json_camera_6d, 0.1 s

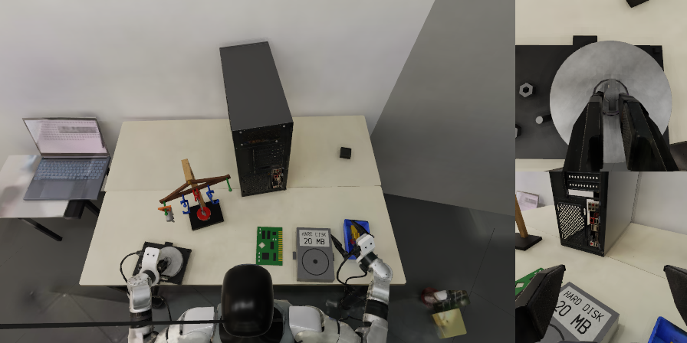R 282 196 1003, -52 -67 53, 85 -48 23, 81. L -329 321 1074, 16 -14 98, 98 11 -15, 12. Camera 1147, -3 -53 -85
{"right": {"position": [0.282, 0.196, 1.003], "rotation": [-0.101, -0.565, -0.819, 0.846, -0.482, 0.227], "gripper": 0.081}, "left": {"position": [-0.329, 0.321, 1.074], "rotation": [0.089, -0.984, -0.155, 0.983, 0.112, -0.147], "gripper": 0.012}}

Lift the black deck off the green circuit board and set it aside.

{"right": {"position": [0.282, 0.196, 1.003], "rotation": [-0.102, -0.566, -0.818, 0.846, -0.482, 0.228], "gripper": 0.081}, "left": {"position": [-0.336, 0.330, 1.079], "rotation": [0.099, -0.987, -0.126, 0.986, 0.115, -0.123], "gripper": 0.000}}
